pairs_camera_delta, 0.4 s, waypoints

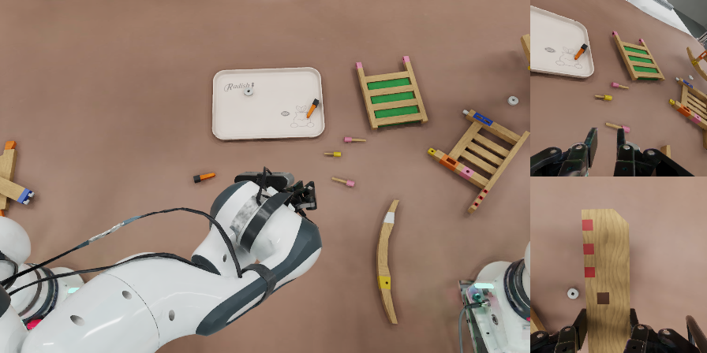R 767 -353 1002, 5 41 91, 93 -35 11, 43. L 92 25 938, 53 -37 76, 82 2 -57, 21. Camera 1034, -2 -35 -94

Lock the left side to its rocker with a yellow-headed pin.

R: position x=+1 y=-7 z=+9 rotation rx=+1.0 ry=-1.0 rz=+0.2 grip=-40 | L: position x=+0 y=+0 z=+0 rotation rx=-0.1 ry=+0.0 rz=-0.1 grip=+1
